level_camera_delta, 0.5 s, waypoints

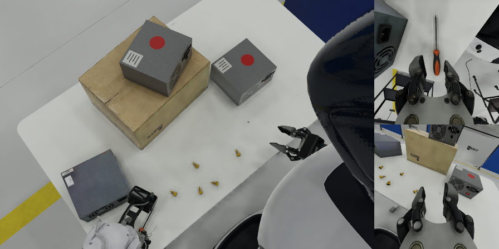R 253 961 333, -87 7 49, 46 -26 85, 41. L -136 1022 77, 9 98 19, 90 0 -44, 43. Camera 1082, 0 93 36, 100 0 0

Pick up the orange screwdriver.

R501500499500500500499 L504525503500500500499
